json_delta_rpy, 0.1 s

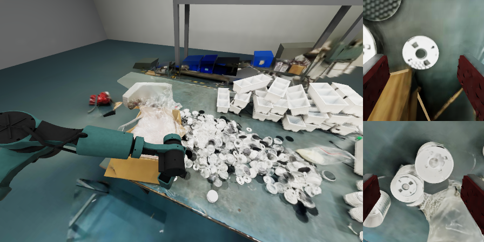R 488 -705 138, 0 0 -100, 36 -93 0, 56. L 586 35 42, 1 3 -100, -91 42 0, 45. Base. Camera 389 -1 601, 70 0 -72, 0 -100 0

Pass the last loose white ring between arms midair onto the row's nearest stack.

{"left": {"position": {"x": 0.4, "y": -0.5, "z": -1.3}, "grip": 0.51}}
